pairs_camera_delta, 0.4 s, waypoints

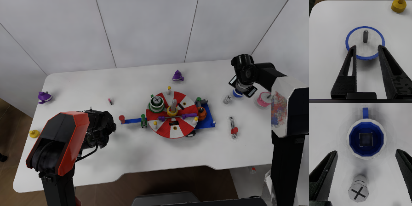R 413 -62 765, 36 14 92, 68 64 -37, 73. L -353 171 618, -92 27 29, -10 -86 50, 26. Camera 688, 0 -51 -86

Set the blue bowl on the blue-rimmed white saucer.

R: position x=+17 y=+6 z=+41 rotation rx=-0.1 ry=+0.6 rz=-0.3 grip=+1 | L: position x=-45 y=+15 z=+14 rotation rx=-0.5 ry=-0.1 rz=-0.6 grip=-1
